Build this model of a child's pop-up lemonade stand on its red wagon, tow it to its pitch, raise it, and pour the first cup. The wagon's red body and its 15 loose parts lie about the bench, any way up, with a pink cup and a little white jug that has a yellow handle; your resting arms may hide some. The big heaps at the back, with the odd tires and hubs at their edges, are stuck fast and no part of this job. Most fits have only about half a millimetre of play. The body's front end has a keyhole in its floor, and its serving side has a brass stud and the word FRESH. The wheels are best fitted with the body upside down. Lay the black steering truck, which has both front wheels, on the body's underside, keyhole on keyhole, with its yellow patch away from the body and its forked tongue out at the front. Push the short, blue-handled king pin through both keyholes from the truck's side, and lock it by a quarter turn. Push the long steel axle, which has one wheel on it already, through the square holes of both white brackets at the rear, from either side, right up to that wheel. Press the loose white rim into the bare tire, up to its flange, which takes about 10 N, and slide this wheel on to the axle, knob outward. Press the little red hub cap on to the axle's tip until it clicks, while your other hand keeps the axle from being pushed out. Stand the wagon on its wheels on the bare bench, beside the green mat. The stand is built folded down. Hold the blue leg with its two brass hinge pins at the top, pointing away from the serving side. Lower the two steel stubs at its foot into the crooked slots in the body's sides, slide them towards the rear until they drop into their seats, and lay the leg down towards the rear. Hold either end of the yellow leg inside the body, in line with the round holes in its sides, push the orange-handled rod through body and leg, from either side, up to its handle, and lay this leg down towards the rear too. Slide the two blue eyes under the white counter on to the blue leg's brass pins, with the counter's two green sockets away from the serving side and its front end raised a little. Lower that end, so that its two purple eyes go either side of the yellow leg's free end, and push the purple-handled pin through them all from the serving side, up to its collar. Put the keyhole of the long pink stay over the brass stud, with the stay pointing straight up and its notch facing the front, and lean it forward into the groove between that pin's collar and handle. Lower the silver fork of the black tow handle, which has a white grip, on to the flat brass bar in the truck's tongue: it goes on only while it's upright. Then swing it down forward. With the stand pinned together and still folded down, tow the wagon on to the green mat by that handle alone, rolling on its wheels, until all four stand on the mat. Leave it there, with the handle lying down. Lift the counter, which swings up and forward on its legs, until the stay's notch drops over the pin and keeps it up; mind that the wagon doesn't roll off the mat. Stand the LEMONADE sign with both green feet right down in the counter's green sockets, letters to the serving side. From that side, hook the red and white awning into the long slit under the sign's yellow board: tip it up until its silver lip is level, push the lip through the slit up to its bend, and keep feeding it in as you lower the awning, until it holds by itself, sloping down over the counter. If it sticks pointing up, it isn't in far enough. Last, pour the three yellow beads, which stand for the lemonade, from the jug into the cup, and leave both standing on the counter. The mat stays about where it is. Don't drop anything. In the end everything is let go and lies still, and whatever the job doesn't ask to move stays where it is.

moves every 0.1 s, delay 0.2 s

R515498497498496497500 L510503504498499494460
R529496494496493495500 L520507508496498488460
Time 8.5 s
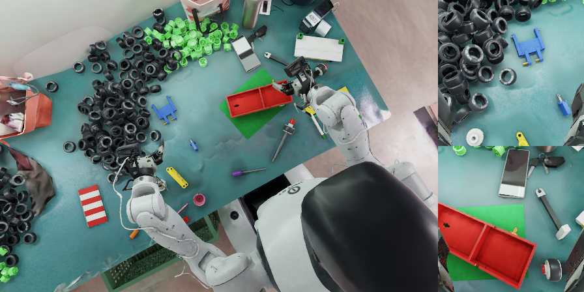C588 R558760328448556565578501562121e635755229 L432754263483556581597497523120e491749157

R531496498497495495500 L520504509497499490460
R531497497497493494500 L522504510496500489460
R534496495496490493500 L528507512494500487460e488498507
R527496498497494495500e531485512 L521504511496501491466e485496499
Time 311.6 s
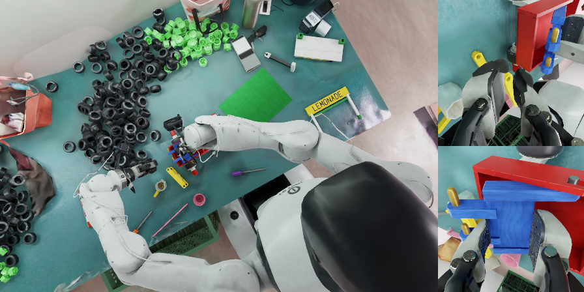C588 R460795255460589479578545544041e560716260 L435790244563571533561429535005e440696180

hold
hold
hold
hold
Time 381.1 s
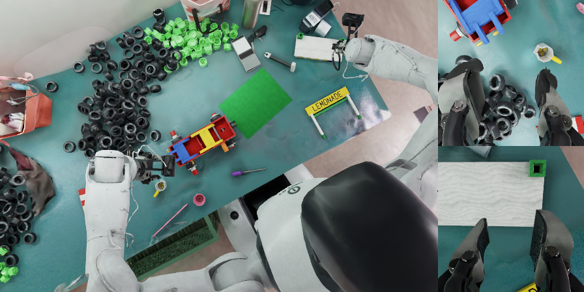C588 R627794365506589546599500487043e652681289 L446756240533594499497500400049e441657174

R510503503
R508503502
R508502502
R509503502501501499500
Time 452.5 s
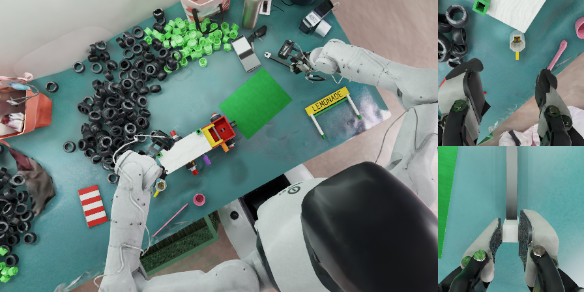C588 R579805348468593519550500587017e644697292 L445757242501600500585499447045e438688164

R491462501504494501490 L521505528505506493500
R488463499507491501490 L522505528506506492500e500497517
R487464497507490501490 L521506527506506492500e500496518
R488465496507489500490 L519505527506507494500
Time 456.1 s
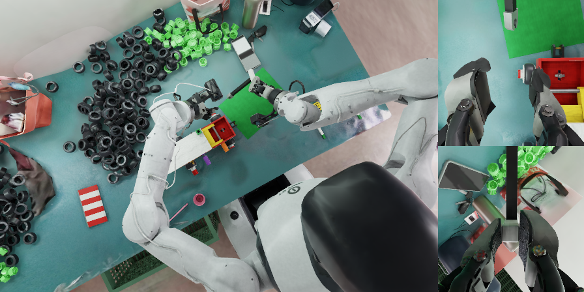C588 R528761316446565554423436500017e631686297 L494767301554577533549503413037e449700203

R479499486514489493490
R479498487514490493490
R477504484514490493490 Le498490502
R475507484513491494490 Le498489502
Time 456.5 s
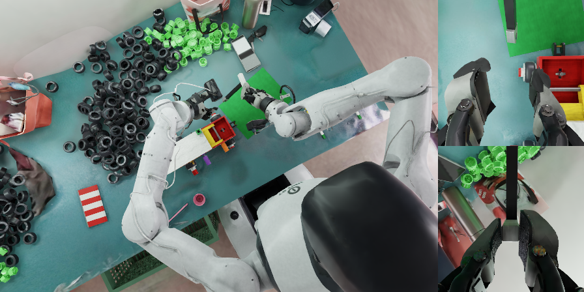C588 R520761311445559559418447476017e620687298 L494767301554577533549503413037e448699204

R482508487508494495490 L498500499
R486507491506496496490
R487506493505496497490
R488506492504496498490
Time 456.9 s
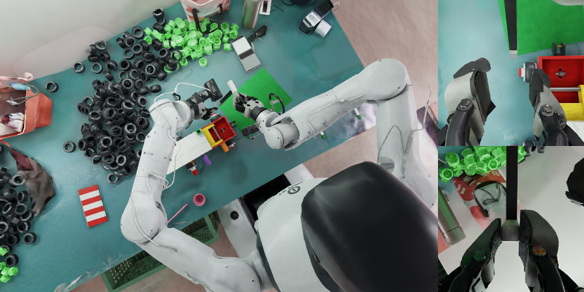C588 R513764307444555562418458462017e608689298 L494767301554577533549503413037e448697204

R490504494504498498490
R492503495503498499490 Le499491502
R493503495502498499490 Le499491502
R494503496502499499490
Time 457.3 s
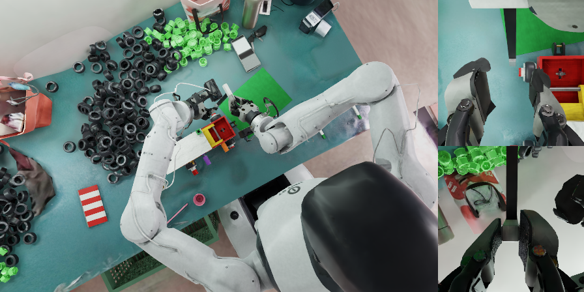C588 R509767304443553562418463456017e603691297 L494767301555577534549503413037e448696204

R493502496503499499490
R494502497502498499490
R495502497502499499490
R497500499
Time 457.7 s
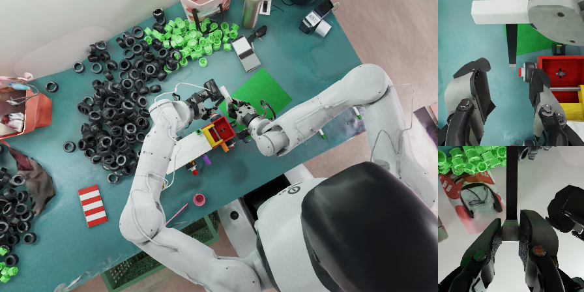C588 R507768303442552563418465454017e600692297 L494767301554577533549503413037e448695205

R498499498 Le500493502
R498498500 Le500494502
R498498500
R498498499
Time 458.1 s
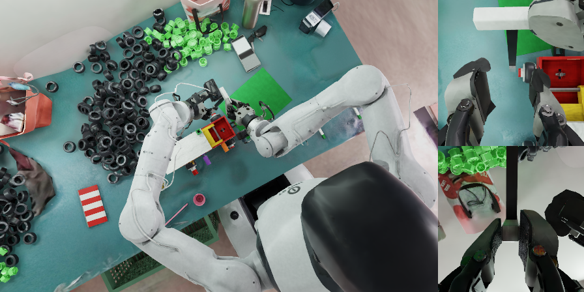C588 R506769303443552563418467453017e599692296 L494767301554577533549503413037e448693205

R498498499
R499498500
hold
hold
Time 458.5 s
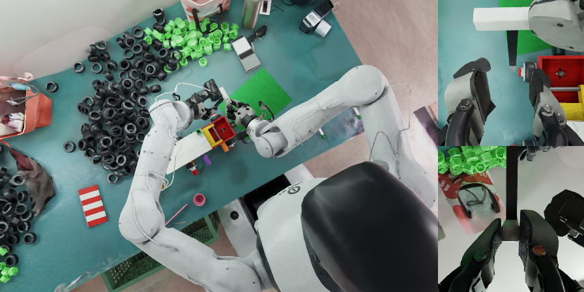C588 R506769302443552563418467453017e599692296 L494767301554577533549503413037e448693205

hold
L507509504501499500500
L513516507
L514519504499499499500
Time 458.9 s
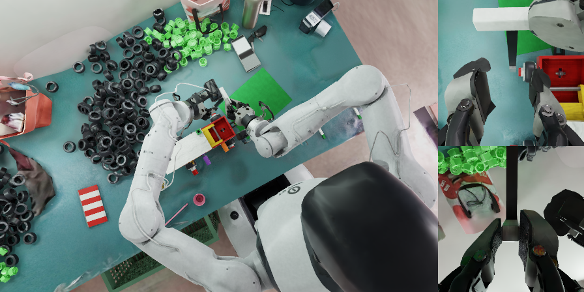C588 R506768302443552563418467453017e599692296 L495768302554577535550504413037e448694206

L507514503
L505512503
L505510504
L505509503
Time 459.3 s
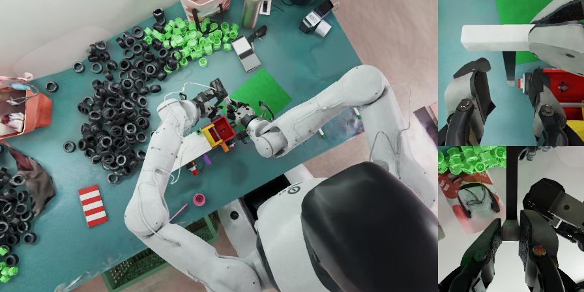C588 R506768303443552563418467453017e599692296 L499773303554577535550503414037e451696208

L503508503
L502508502
L502508502
L502507502
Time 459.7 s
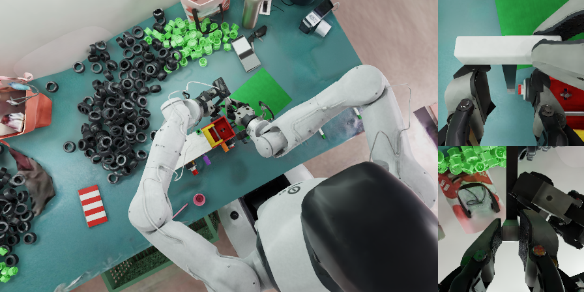C588 R506768303443552563418467453017e599692296 L501776305554577535550503414037e453698210

L502506502e503497505
L500504501500500500463e501496503
L498502500500500501463
L498501500500500501477
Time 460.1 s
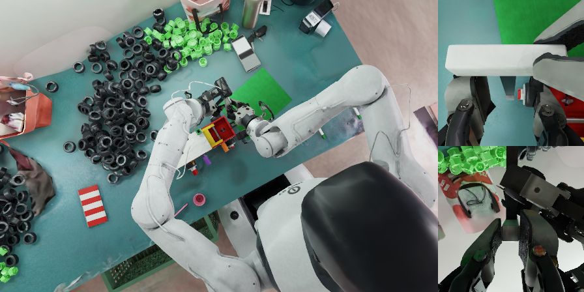C588 R506768303443552563418467453017e599692296 L503778306555576534550503414024e454699212

L499501499500500500488
L498501499500500500488
L499501499500500500488
hold
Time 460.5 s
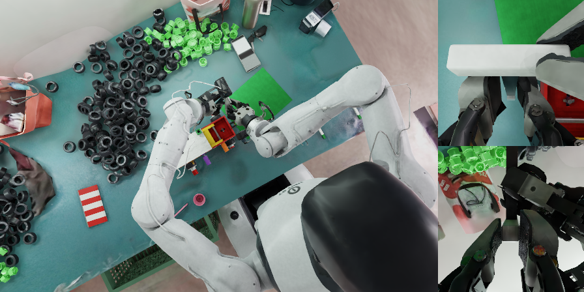C588 R506768302442552563418467453017e599692296 L503778306554576535550504414013e454698212

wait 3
R500500500500500500514
R500500500500500500512
R500500500500500500509
L501499502
L501499502
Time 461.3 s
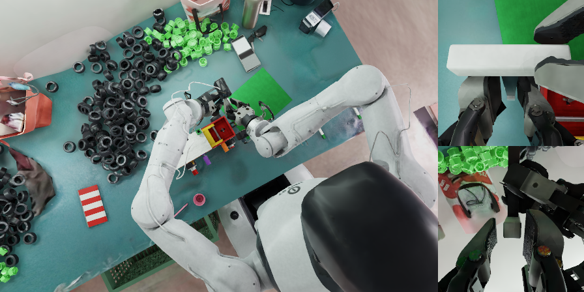C588 R506768303442552563418467453027e599692296 L502779305554577535551503414013e454698212

hold
hold
R506495493
R513489486
R518484478
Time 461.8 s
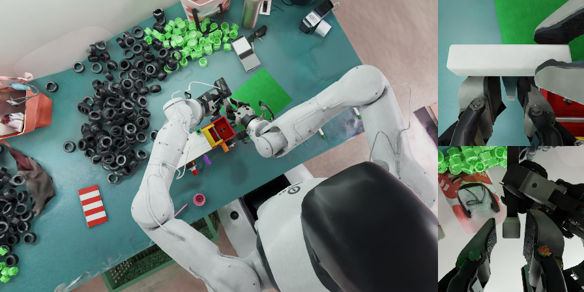C588 R507767302443552564418467453027e600692296 L502779306554577535550503414013e454698212

R521481475
R513488483
R503497494
hold
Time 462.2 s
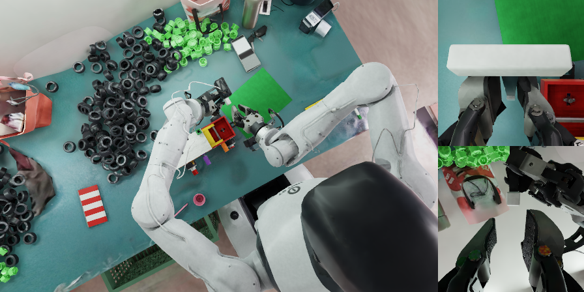C588 R514761294442552563418467453027e603691297 L502779306554577535550503414013e454698212

hold
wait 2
R502508498494502506540
R505517497489504512540
R508521497487505512540
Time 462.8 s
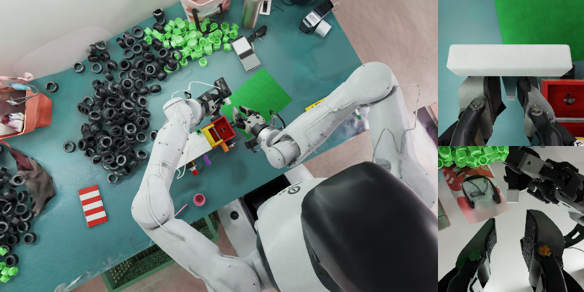C588 R513761294441551562420462455041e605692297 L502779306554577535550503414013e454698212

R508519497487506512540
R505514497487506512528
R504512497486505512513
R503509498486505512500e523518497
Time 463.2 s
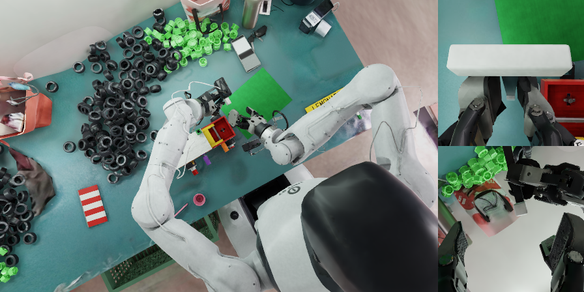C588 R515768292435550558426439470098e612699297 L502779306554577535550503414012e454698212

R504509499486505512500e524519496
R504510498485506512500
R504510499486505511500
R504509498486505511500
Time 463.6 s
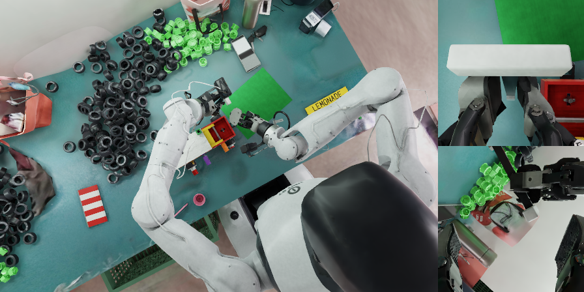C588 R516770292430549553437424487100e619704296 L502779306554577535550503414012e454698212

R504509499485505511500
R503509498485505511500
R504509499485505510500
R504510498484505510500
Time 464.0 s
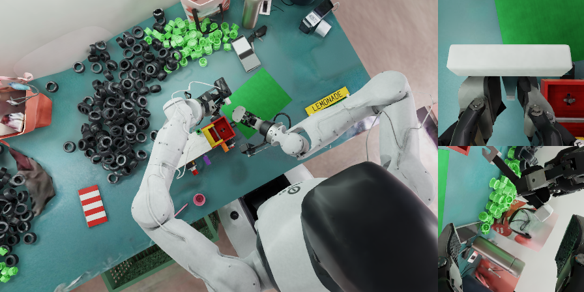C588 R517773291425546547453412511100e626709294 L502779306554577535550503414012e454698212

R504509499484505510500
R504509499484504509500
R504509499484504509500
R503508499484505509500e516512490
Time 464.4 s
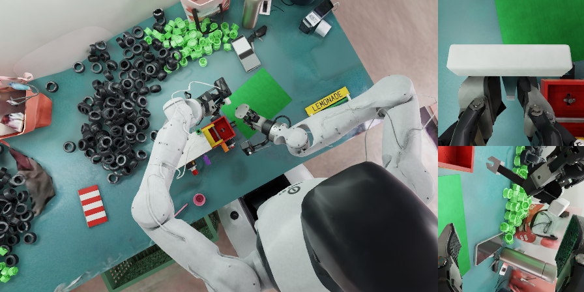C588 R517776291421545541468412535100e632712292 L502779306554577535550503414012e454698212

R503509499484505509500e515513490
R504509499484505509500
R504509499484504509500
R504509498483504509500
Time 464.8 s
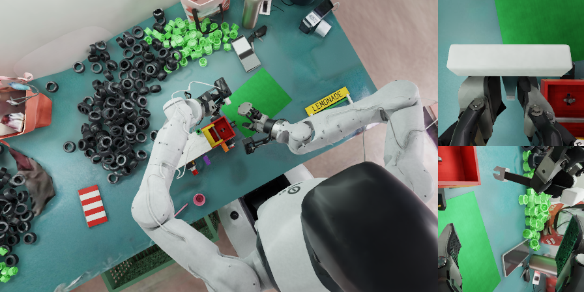C588 R518778290417542536483419556100e637716289 L502779306554577535550503414012e454698212

R504509499483504508500
R504509499483504507500
R503508500483504507500
R503508499483504507500
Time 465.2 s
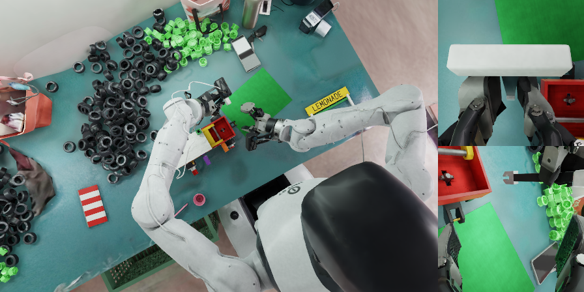C588 R519781289413540530496435576100e641718286 L502779306554577535550503414012e454698212

R504509499483504507500
R504509499482504507500
R504509499482504507500
R503508499483503506500
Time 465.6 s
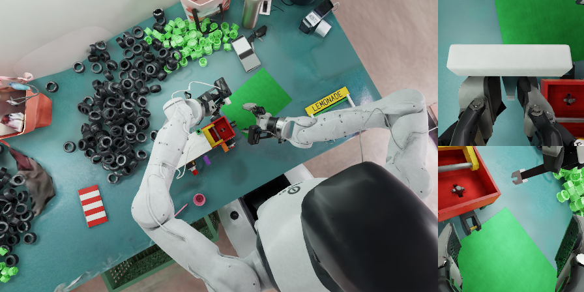C588 R520784289410537525507457590100e644720283 L502779306554577535550503414012e454698212

R504509499482503506500
R503508500482503506500
R504509499482503505500
R503508499482503505500e505509491
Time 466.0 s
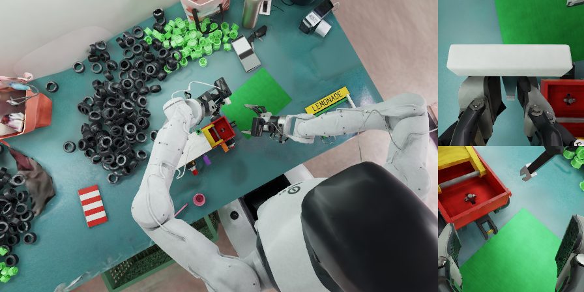C588 R520786289408534519514483598100e647723280 L502779306554577535550503414012e454698212

R503509499482503505500e504509491
R504509499482503505500
R503509499482502504500
R503508499482502504500
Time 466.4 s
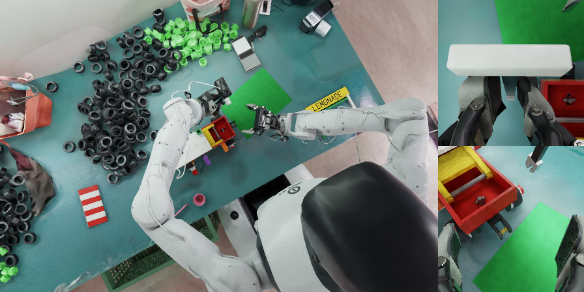C588 R521789288406531513517511598100e648725278 L502779306554577535550503414012e454698212

R502508499482502504500
R503511498481502503500
R504512498482502503500
R503509498489501502500
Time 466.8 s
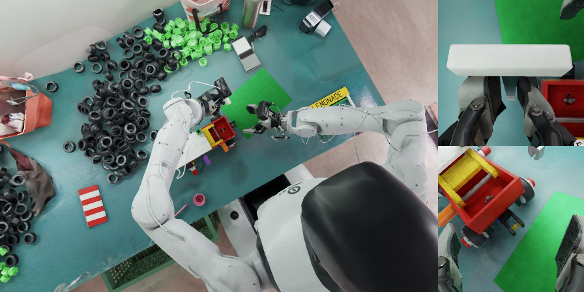C588 R522792288404528507518539590100e648727276 L502779306554577535550503414012e454698212

R502508498494501501500
R501507498494501501500
R502508498493500501500
R502508498494500501500
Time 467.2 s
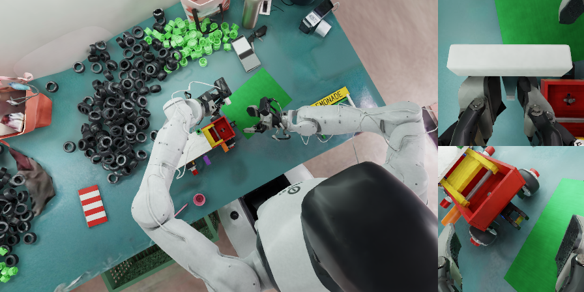C588 R523795287404526505518550584100e647729276 L502779306554577535550503414012e454698212

R503509498494501500500
R502508497493501500500
R501505498496500500500
R501503498
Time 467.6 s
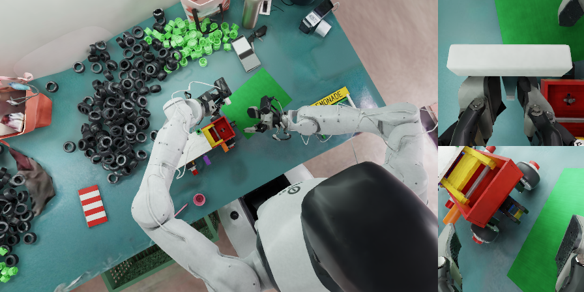C588 R524798287403526504518558579100e646730275 L502779306554577535550503414012e454698212

R500502498e501504496
R500501498
R500501498
R500501498
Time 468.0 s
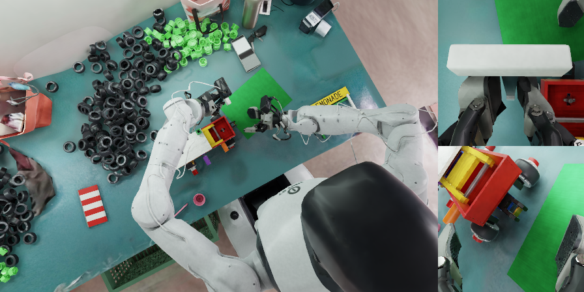C588 R524798287403526503518559579100e646731274 L502779306554577535550503414012e454698212

hold
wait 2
L502480497501500498490
L505460494503500495490
L508452490504500492490
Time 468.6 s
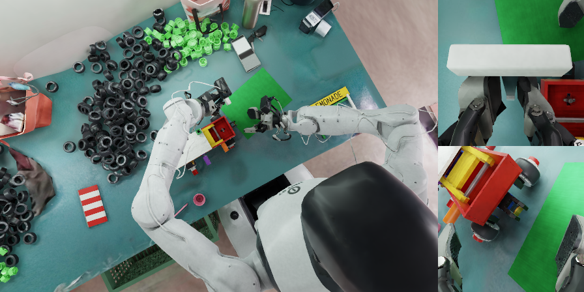C588 R524799287403526503518559579100e646731274 L503776305555576534550502414012e452697210

L512457484504500491490
L517476477504500492490
L521492472504500492490
L521501471502500493490
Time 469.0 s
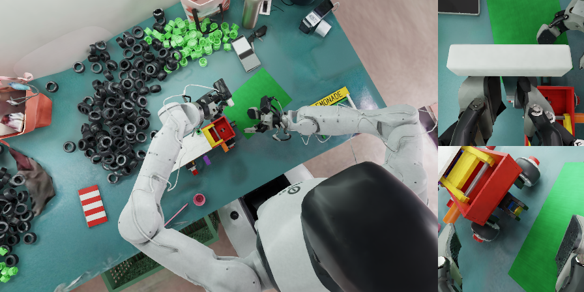C588 R524799287403526503518559579100e646731274 L507759300563566540552502414012e446694202

L516514476502500493490e496519480
L513523482502500493490e500524485
L511526484501500494490
L507522490501500496490
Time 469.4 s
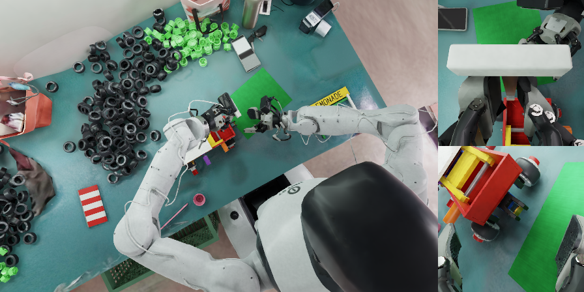C588 R524799287403526503518559579100e646731274 L514764290570558542552501414012e444698194

L503519494500500497490
L501518496500499498490
L502514496500500498490
L502512496
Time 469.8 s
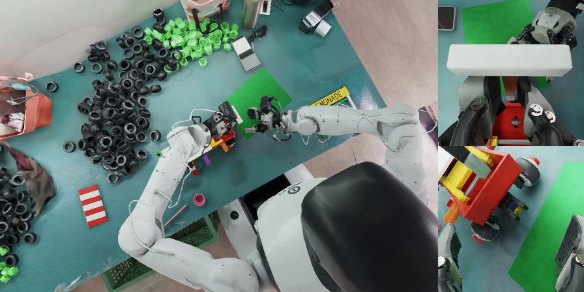C588 R524799287403526503518559579100e646731274 L516771288572554544552500414012e445703193

L501510497500500499490
L501509498
L501510498500499499490
L501509498
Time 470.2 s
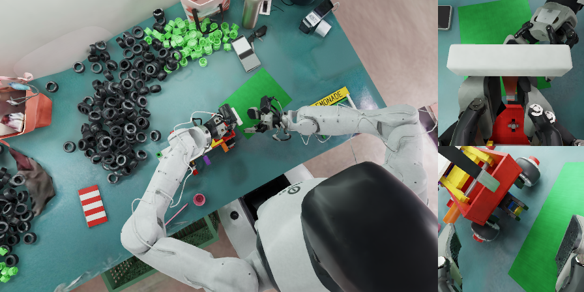C588 R524799287403526503518559579100e646731274 L516774287573552543551500414012e446705193

L501508497499500499490
L501504498
L500502499
L500502499
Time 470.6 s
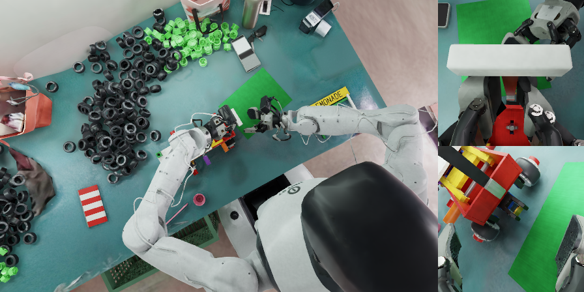C588 R524799287403526503518559579100e646731274 L517776287574551544552499414012e446707193

L500502499
L501501499
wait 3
L501504499
L501507500500501499490
L501508500
L500508501499501499490
